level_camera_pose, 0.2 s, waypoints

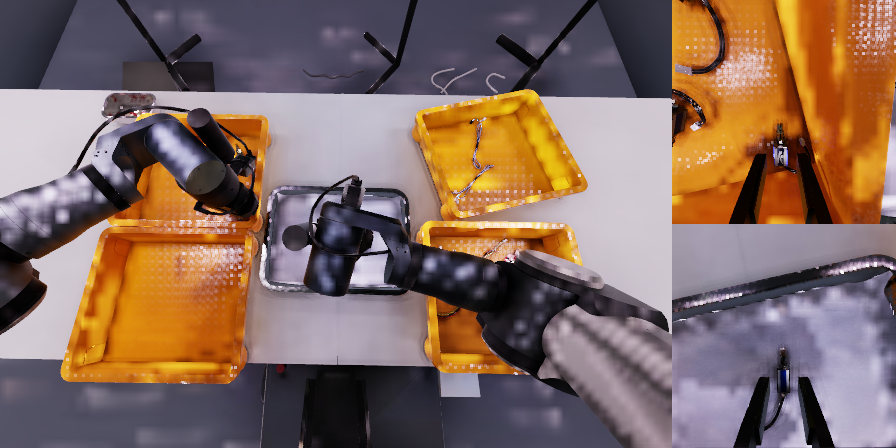R 23 574 154, 9 94 33, 97 0 -26, 27. L -234 577 211, 0 100 0, 95 0 -32, 28. Camera 602, 0 96 29, 100 0 0
R506644289509594533597500474027 L441644303500600500595500468028

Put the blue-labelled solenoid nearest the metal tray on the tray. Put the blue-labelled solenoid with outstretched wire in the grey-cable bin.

R506645288510594533596500474000 L441646303500600500594500467000
